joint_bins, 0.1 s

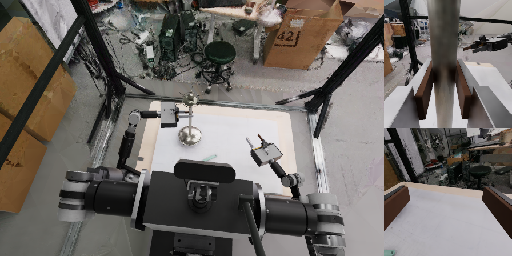R joints 89 -64 -98 -115 50 31 -12, 452 -286 204, 85 49 -18, 47 -87 -18, 74. L joints -105 -98 109 -112 -64 72 46, 511 80 299, 18 -98 -9, -98 -18 1, 18. Camera -127 26 1352, 47 3 -88, 10 -99 2

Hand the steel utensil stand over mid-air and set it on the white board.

142 131 115 132 136 127 121 255 126 125 142 133 137 116 122 0
